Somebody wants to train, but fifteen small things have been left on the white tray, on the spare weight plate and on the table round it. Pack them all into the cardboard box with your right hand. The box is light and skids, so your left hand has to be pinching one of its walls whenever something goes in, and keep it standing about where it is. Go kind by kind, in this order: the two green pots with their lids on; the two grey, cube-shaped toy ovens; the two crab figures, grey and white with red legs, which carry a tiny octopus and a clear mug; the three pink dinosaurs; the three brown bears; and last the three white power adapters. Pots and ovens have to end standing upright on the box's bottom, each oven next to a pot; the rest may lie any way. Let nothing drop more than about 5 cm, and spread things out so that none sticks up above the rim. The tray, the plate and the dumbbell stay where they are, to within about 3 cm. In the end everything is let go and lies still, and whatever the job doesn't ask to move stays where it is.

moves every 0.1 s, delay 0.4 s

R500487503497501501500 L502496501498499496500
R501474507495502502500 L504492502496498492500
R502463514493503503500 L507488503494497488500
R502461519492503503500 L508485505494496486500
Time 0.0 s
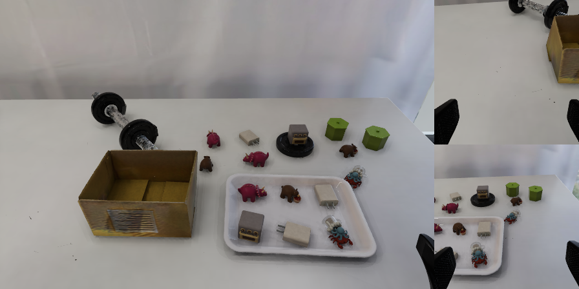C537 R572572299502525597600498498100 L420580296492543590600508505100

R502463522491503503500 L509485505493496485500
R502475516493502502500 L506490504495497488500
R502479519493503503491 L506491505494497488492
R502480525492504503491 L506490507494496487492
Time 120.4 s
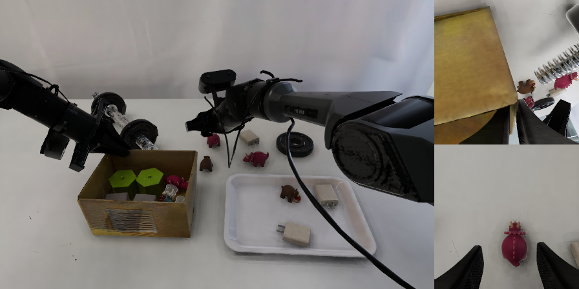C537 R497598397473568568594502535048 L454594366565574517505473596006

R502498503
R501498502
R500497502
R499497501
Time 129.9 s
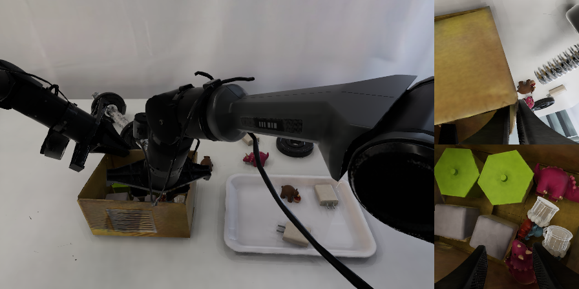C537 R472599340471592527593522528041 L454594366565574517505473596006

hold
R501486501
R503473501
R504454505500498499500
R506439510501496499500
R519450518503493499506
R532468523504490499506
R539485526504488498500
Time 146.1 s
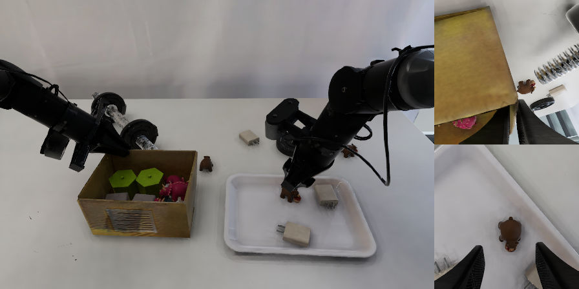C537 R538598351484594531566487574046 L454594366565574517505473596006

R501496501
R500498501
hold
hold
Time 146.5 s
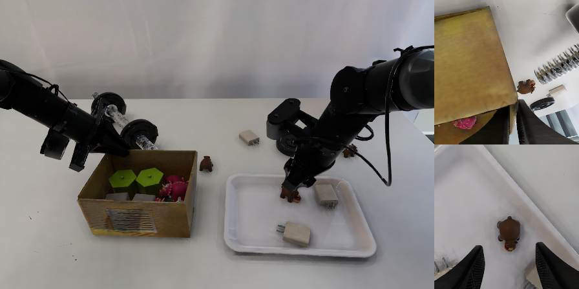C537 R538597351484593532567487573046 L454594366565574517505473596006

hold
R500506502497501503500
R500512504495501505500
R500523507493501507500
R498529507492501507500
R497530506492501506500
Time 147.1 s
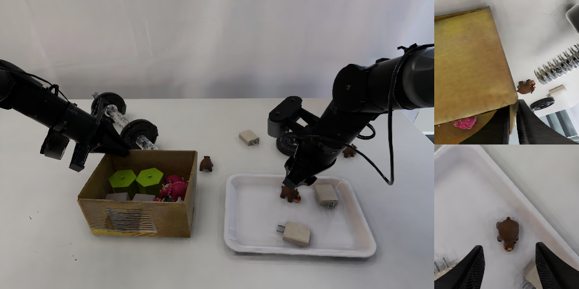C537 R538597352483593532567487573046 L454594366565574517505473596006

R497520504494500504500
R497515504497500502500
R496514503
R496514503
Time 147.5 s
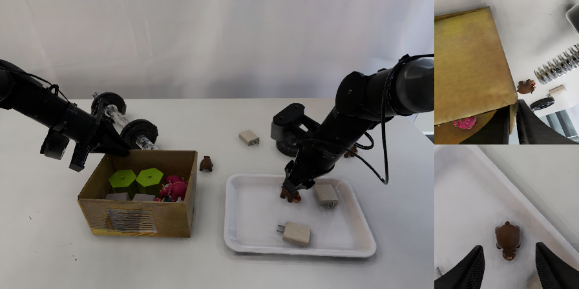C537 R538603353477594527569496572046 L454594366565574517505473596006

R497514503
R496513503
R496509502
R496506501
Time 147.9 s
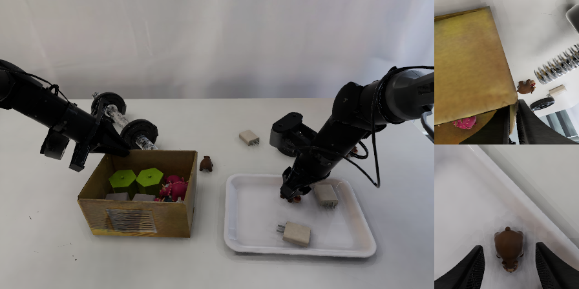C537 R538609354475594524570501572046 L454594366565574517505473596006

R496504500
R496503500499498500495
R496503500499499500495
R496503500499499500492
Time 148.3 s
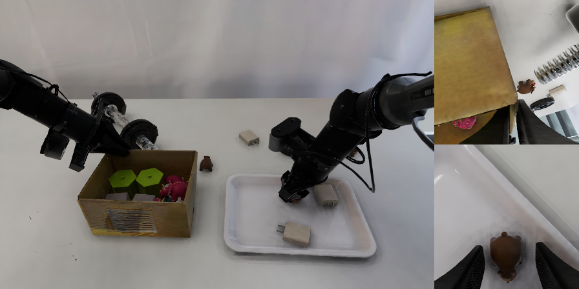C537 R538611355475594524570501571046 L454594366565574517505473596006

R497503499499499500492
R498501499500499500492
R499501499500500500492
R500500500500500500492
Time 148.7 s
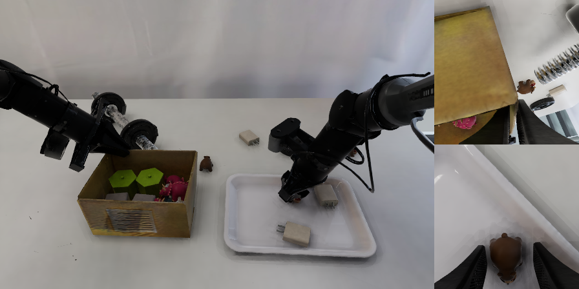C537 R537612355475594524570501572039 L454594366565574517505473596006

R500500500500500500492
R500500500500500500492
R500500500500500500495
R500500500500500500495
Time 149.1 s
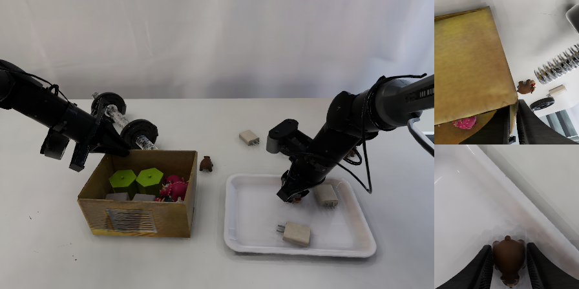C537 R537612355475594523569501572030 L454594366565574517505473596006

R501495500500500500506
R501491500
R500492500
R501493499
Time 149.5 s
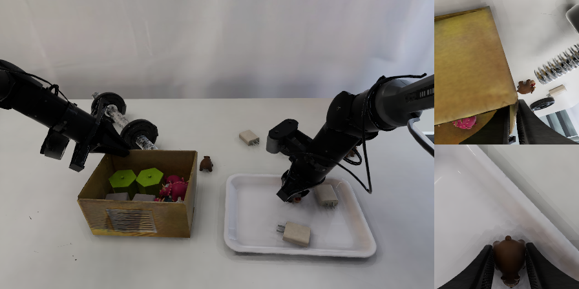C537 R537612355475594523569501572028 L454594366565574517505473596006

R501494499
R501494499
R501495499
R501495499
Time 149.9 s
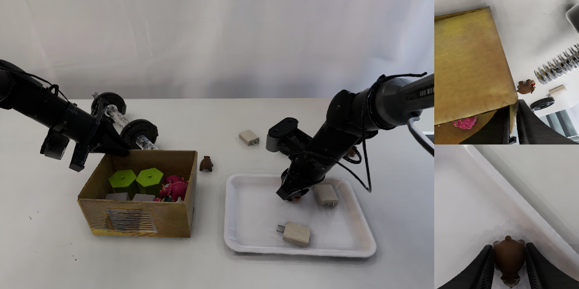C537 R536611356474594524569501572028 L454594366565574517505473596006

R501496500
R501497500
hold
hold
hold
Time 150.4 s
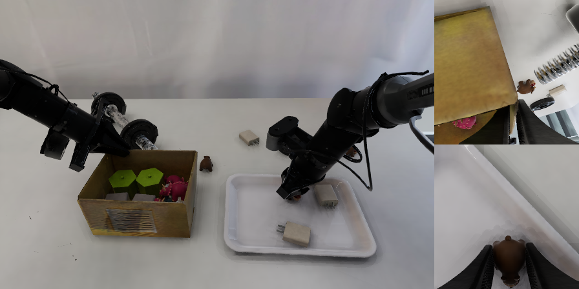C537 R536610355474594524569501572028 L454594366565574517505473596006

hold
R501487498
R501473496500501500500
R484459495502507503500
R468452496504512506500
R451454496505516509500
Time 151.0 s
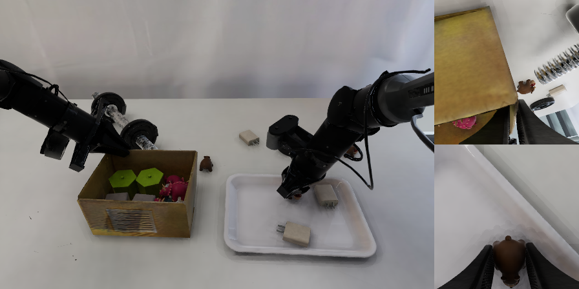C537 R536610355474594524569501572028 L454594366565574517505473596006

R441458497505517510500
R445469498504516509500
R452478501505514507500
R456482503506513507500
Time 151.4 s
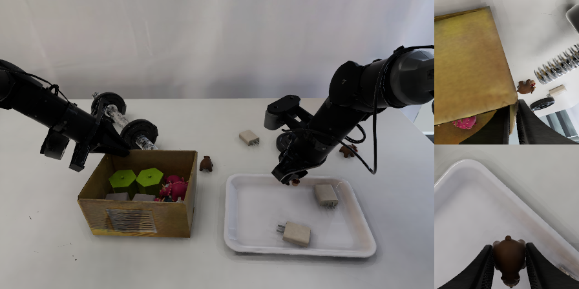C537 R531597354473592528575501566028 L454594366565574517505473596006

R469487504505510505500
R467490504505509505500
R463493504505509505500
R456494504505510506500
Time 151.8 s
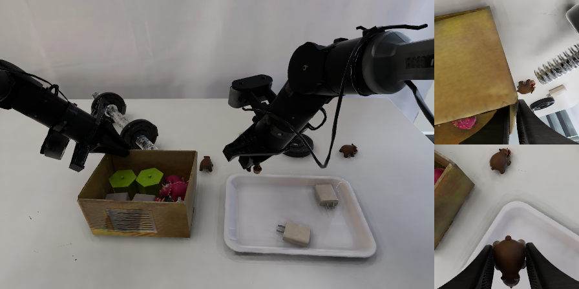C537 R514587352471589535585506553028 L454594366565574517505473596006

R464498503504508505500
R464500503504508505500
R462502504504509505500
R455502504505510506500
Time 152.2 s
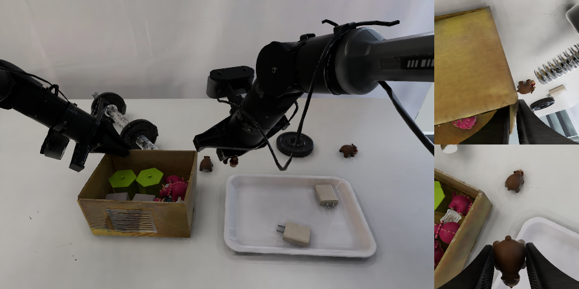C537 R503583352472586542590508544028 L454594366565574517505473596006

R464502503504507505500
R463502502504507505500
R460502502504507505500
R455503503504509506500
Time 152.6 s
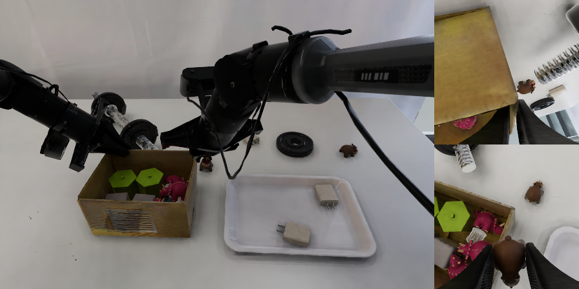C537 R492582353473583548593511534028 L454594366565574517505473596006

R465504501503507504500
R466506499502507503500
R464506499502508503500
R459507499503509504500
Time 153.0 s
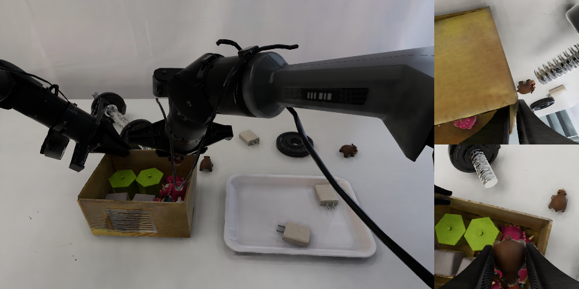C537 R477582354473579555596516524028 L454594366565574517505473596006

R468507498502507503500
R478519498501505501500
R486528499
R490532501501502500500
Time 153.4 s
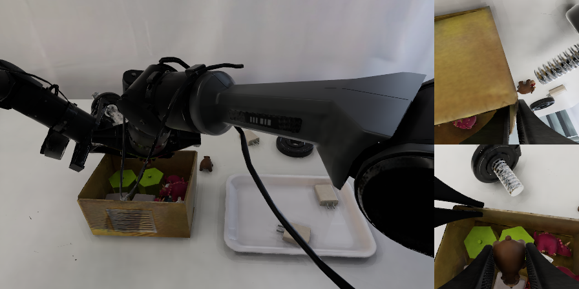C537 R465582353474576560597520516028 L454594366565574517505473596006

R491529501
R491524500
R493521499
R495520498
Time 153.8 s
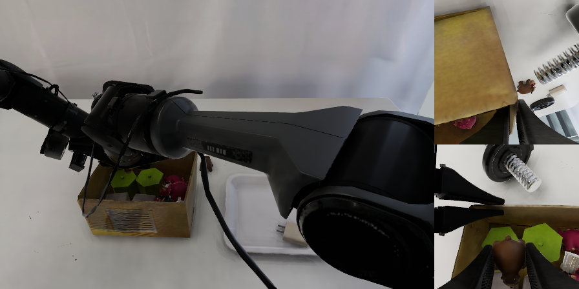C537 R459587353477575562597521511028 L454594366565574517505473596006

R496518498
R496517498
R496517498
R496517497
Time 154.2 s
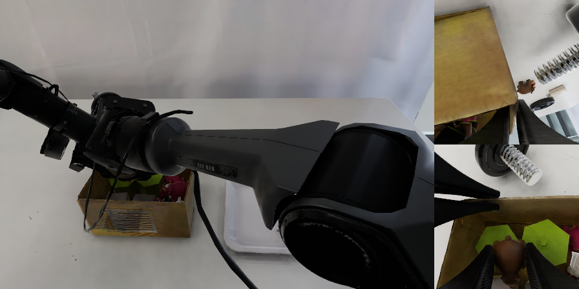C537 R458593353477574563597522509028 L454594366565574517505473596006

R496516497
R496514497500498499514
R496511497500498499509
R496509497
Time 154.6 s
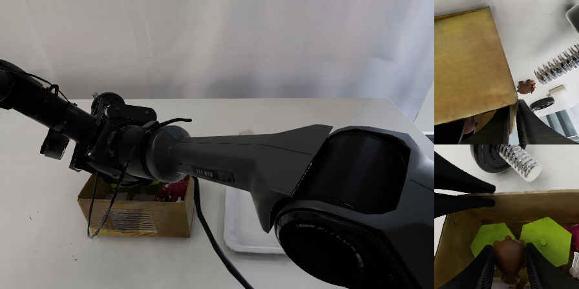C537 R458596354477574563597522509028 L454594366565574517505473596006

R496508497
R496507497
R497506498
R498505498
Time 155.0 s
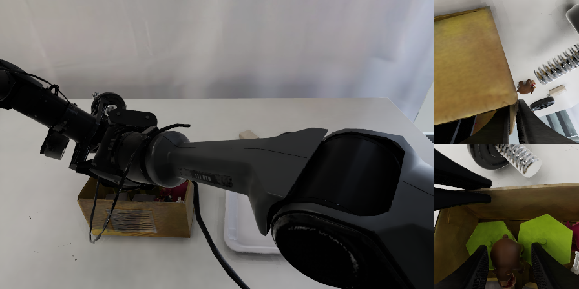C537 R458598353477574563597522509038 L454594366565574517505473596006

R499503499
hold
hold
hold
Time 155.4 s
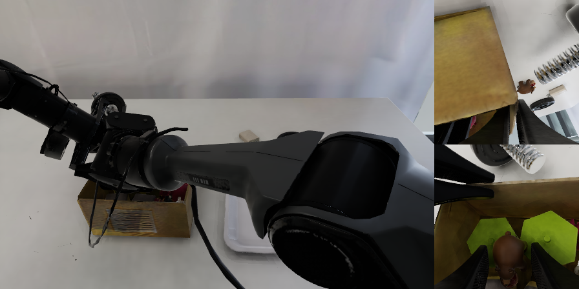C537 R457599353476574563597522510038 L454594366565574517505473596006

R503488500
R505476500
R516462503499503500500
R527452508498506500500
R539461513498509501504
R546475516497511501500
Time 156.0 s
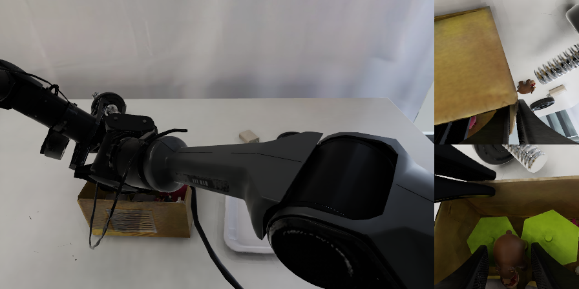C537 R457599353476574563597521512038 L454594366565574517505473596006

R549488516497511500500
R535496510497508500500
R534497509497508500500
R536495510497509501500
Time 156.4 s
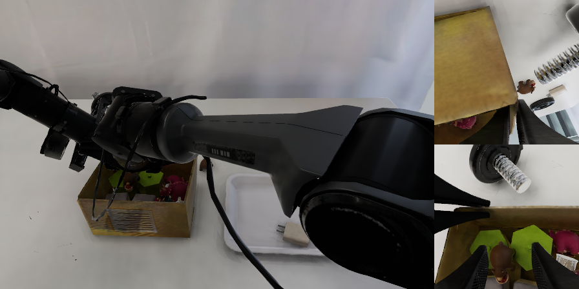C537 R464588355479575563597521507040 L454594366565574517505473596006

R542494513497511502500
R532493511498509502500
R532494510498509502505
R535495510497510502505
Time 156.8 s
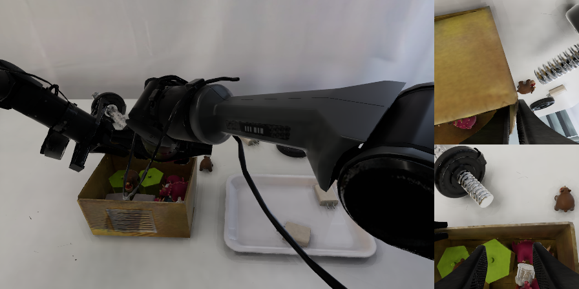C537 R476587358486577562598519499041 L454594366565574517505473596006

R542497512496512502500
R532496510497509502500
R533497509497510501500
R537499509497511501500
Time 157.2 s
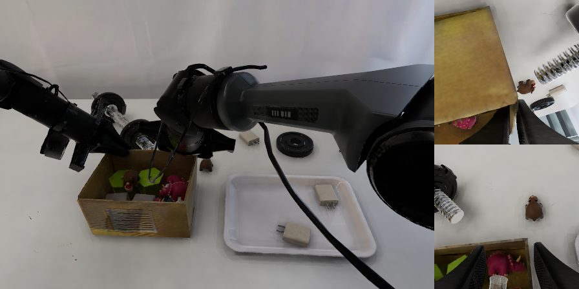C537 R487587362491578561598519490044 L454594366565574517505473596006

R544500511496513501500
R535499508497510501500
R535499507497511500500
R538500507496512500500
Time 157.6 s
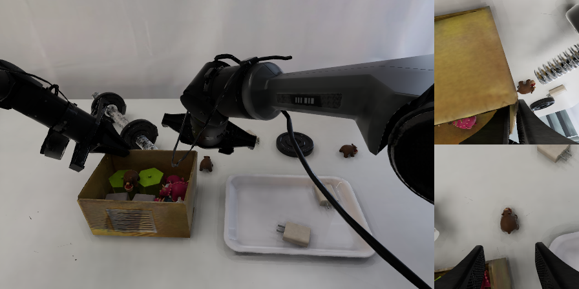C537 R498587366497580560596519479045 L454594366565574517505473596006

R544501509495514500500
R535500507496511500500
R536501507496511501500
R537502508496511501500
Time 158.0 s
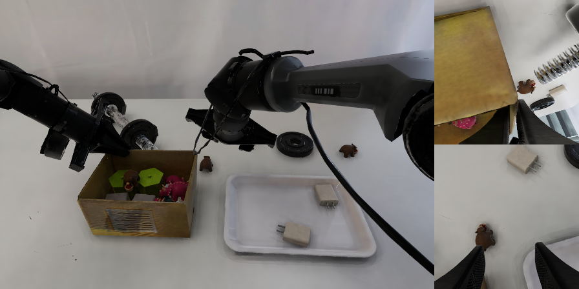C537 R509589370503582558593519469045 L454594366565574517505473596006

R544504510496513500500
R534503506496510500500
R534504506496511500505
R536505508495512500505
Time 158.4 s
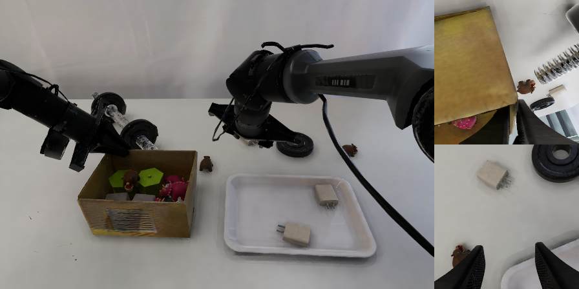C537 R520589373509583555589518458045 L454594366565574517505473596006

R543505511495514500500
R533503507496511500500
R534502507496511500500
R535502508496511500500
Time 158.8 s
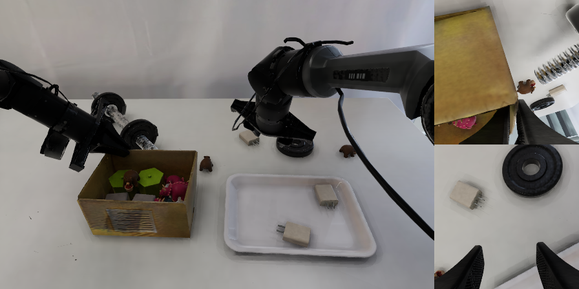C537 R530591376514585551585516450048 L454594366565574517505473596006

R542503510496513501500
R533502507496510500500
R534503507496510500500
R535503508496511500500
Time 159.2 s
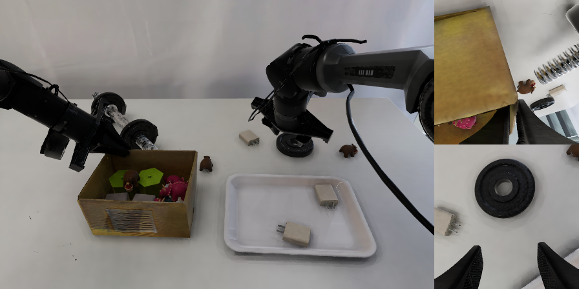C537 R541592379520586546579513440049 L454594366565574517505473596006

R542504509495513500500
R532503505496510500500
R532502504496510500500
R531502505496510501500
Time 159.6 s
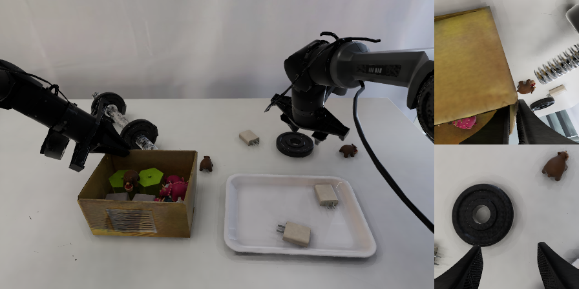C537 R552594383525588541572511432049 L454594366565574517505473596006

R532502507496510501500
R530502505496509501500
R523501502496507501500
R518500501497506501500
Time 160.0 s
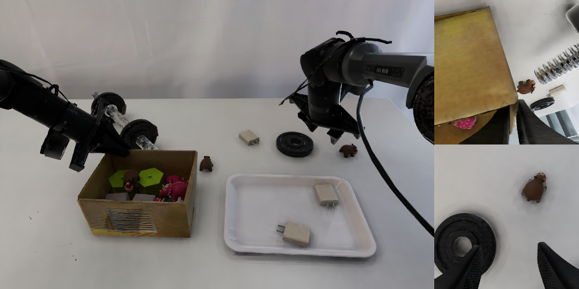C537 R563596387530589535564509423049 L454594366565574517505473596006

R515500500498505501500
R513500500498505501500
R512500500498504500500
R512499500498504500500
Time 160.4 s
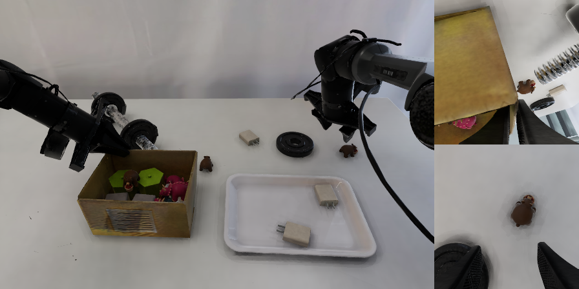C537 R571597389532589531558507419049 L454594366565574517505473596006

R512499500498504501500
R513499500498504501500
R511498499498504501500
R507498498498503501500
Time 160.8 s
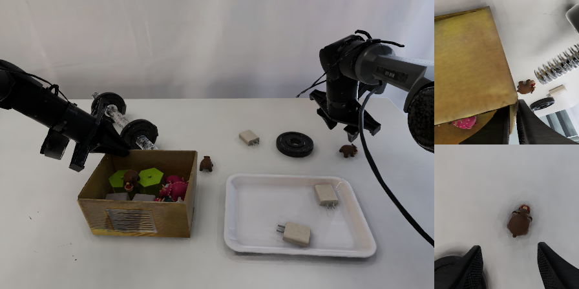C537 R574598390533590529555506417049 L454594366565574517505473596006

R504498497
R503498497
R503498497
R503498497
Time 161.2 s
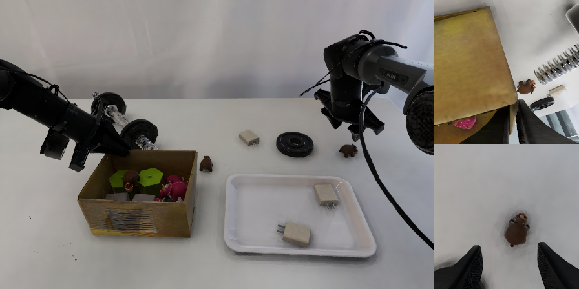C537 R577598391534590527553506415049 L454594366565574517505473596006

R502498498
R502499499
R501499499
hold
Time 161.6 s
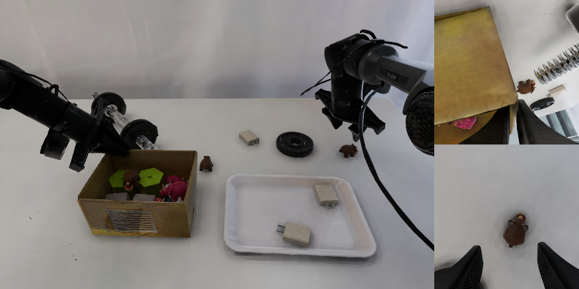C537 R577598390534590527553505415049 L454594366565574517505473596006

hold
hold
R502510501
R504519502498501500500
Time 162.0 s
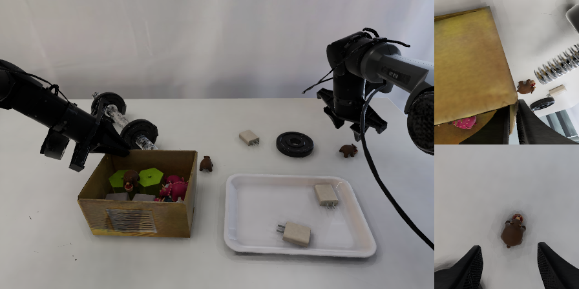C537 R578597390534591526552505415049 L454594366565574517505473596006

R507528503497502500500
R507531505
R507526505499501500500
R505519507
R503514508501501500500
R503511508
R502509507
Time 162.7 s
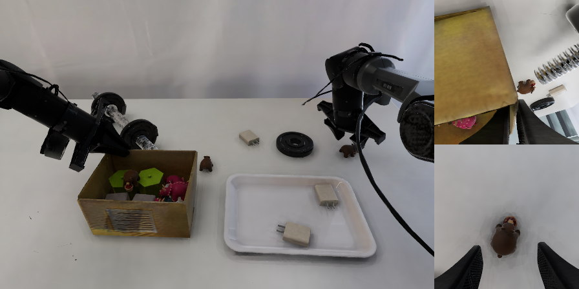C537 R580607389535592520551500414049 L454594366565574517505473596006

R502508505
R502505505
R501501506
R500499505503500500495
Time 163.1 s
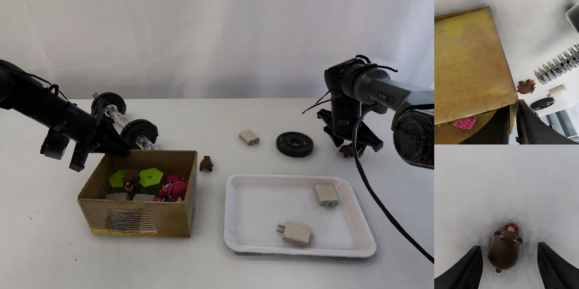C537 R581612390535592519550499413049 L454594366565574517505473596006

R500499505502500500495
R500499505502500500492
R500499505502500500492
R500499503502500500492
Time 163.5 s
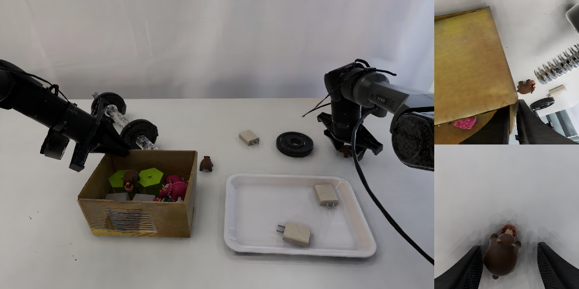C537 R582613390535592518550498413048 L454594366565574517505473596006

R500500502501500500492
R500500501501500500492
R501500500500500500492
R501500500500500500492
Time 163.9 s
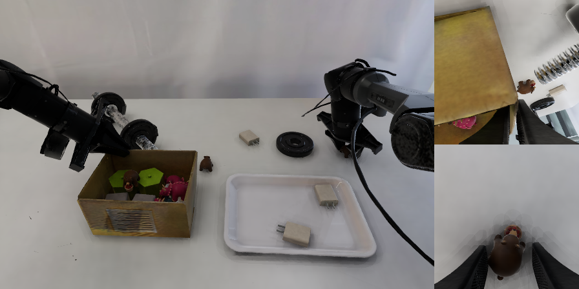C537 R581613391535592519550500413037 L454594366565574517505473596006

R501500499500500500495
R500500499500500500495
R500496500500500500506
R500491499
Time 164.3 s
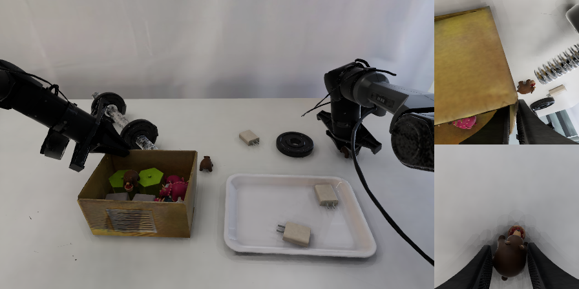C537 R581613392534592520550500413031 L454594366565574517505473596006

R500491499
R500492499
R500492500
R500493500
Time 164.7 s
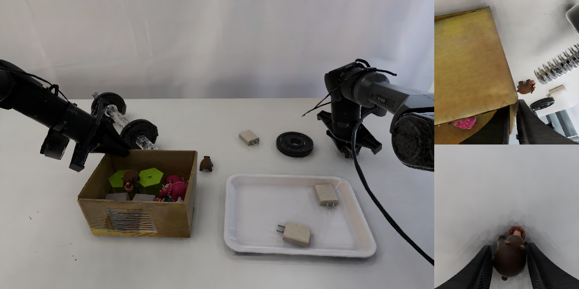C537 R582613392534592520550501413031 L454594366565574517505473596006

R500493500
R500494500
R500496500
R500498500
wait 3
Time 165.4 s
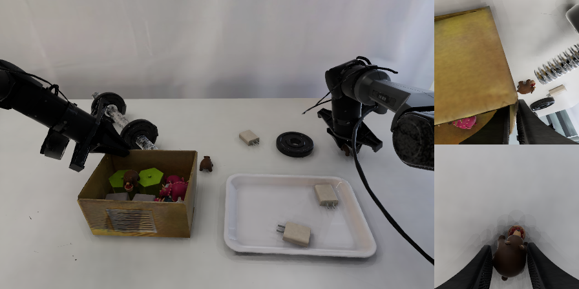C537 R582611392534592521550501413031 L454594366565574517505473596006

hold
R496488497
R492475495501499500500
R480458491502495499500
R468448489503491498500
R456449485503487498500
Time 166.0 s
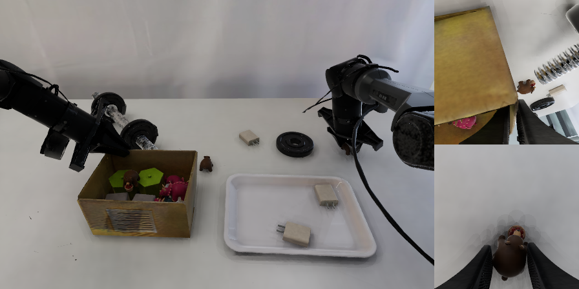C537 R582611392534592521550501413031 L454594366565574517505473596006

R449453483503485497500
R451468483502486497500
R455481484500488497500
R457489484499489497500
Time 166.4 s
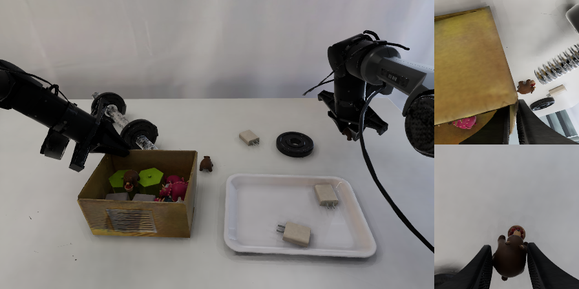C537 R577596390534591526553504415031 L454594366565574517505473596006

R472496488499492497500
R471499488499492497500
R468501487499492497500
R461501486499491497500
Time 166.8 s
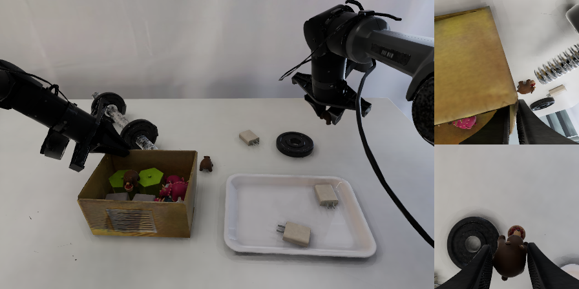C537 R558583385530589534567506426031 L454594366565574517505473596006

R469501489500493497500
R467502489500493498500
R465503488501493498500
R461503486501493497500
